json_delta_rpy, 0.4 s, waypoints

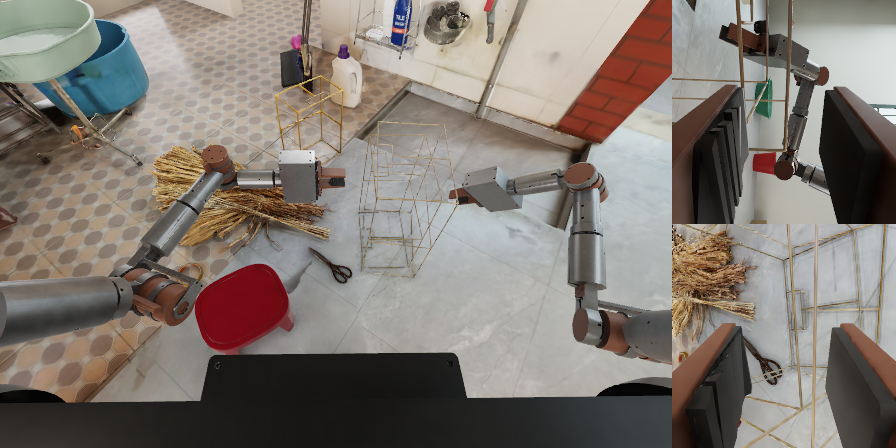R 690 -362 325, 38 58 -72, -8 -75 -65, 29. L 661 -18 440, 4 -100 -3, 0 -3 100, 26. Base. Camera 155 -2 982, 56 -1 -83, -1 -100 0

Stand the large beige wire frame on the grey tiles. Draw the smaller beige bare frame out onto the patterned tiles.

{"right": {"position": {"x": -0.3, "y": -0.4, "z": -29.7}, "rotation": {"roll": 0.1, "pitch": 0.2, "yaw": 0.0}}, "left": {"position": {"x": -0.1, "y": 0.3, "z": -29.9}, "rotation": {"roll": -0.1, "pitch": 0.0, "yaw": 0.0}}}
